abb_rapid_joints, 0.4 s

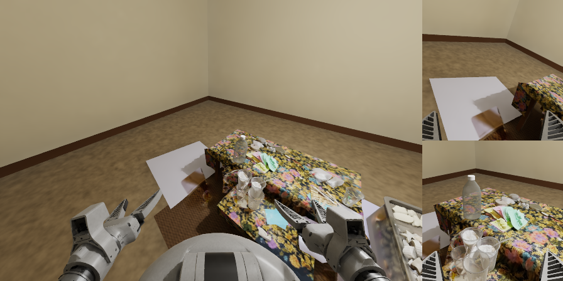R joints -125 4 10 -162 6 -20 7, 340 -267 328, 92 0 -39, 0 -100 1, 119. L joints 121 -16 -12 -164 -18 27 -14, 351 264 348, 94 -2 -34, 8 -95 29, 119. Base. Head 0 33. Camera 39 26 787, 84 0 -54, 0 -100 0
T_ROB_R: MoveAbsJ [-124.7,3.6,10.1,-162.3,5.6,-20.1,7.1], vmax, fine, tool0;
T_ROB_R: g_MoveTo 119.1;
T_ROB_L: MoveAbsJ [120.7,-16.2,-12.4,-163.9,-17.9,26.6,-14.3], vmax, fine, tool0;
T_ROB_L: g_MoveTo 118.9;
Set_base [0.0,0.0,0.0];
Set_head [0.0,32.9];

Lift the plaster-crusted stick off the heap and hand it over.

Set_base [8.4,-5.5,0.6];
